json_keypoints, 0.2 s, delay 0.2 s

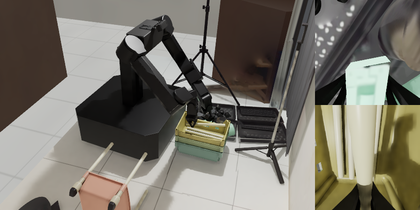R 446 -33 193, 7 1 -100, 10 -99 0, 13. L 479 255 25, 13 16 -98, 78 -62 0, 57. Base. Camera 889 -1525 1403, -35 75 -56, 91 42 0
{"right": {"points": [437.7, -34.4, 312.3, 444.0, -16.7, 192.6, 447.4, -49.3, 192.5]}, "left": {"points": [463.4, 235.3, 142.2, 508.8, 231.1, 24.8, 448.8, 279.0, 24.9]}, "base": [0.0, 0.0, 0.000]}

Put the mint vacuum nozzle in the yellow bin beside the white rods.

{"right": {"points": [451.6, -27.0, 271.4, 435.7, -16.8, 152.5, 437.0, -36.8, 152.3]}, "left": {"points": [464.9, 235.9, 142.8, 494.4, 244.9, 25.5, 466.5, 267.3, 25.6]}}
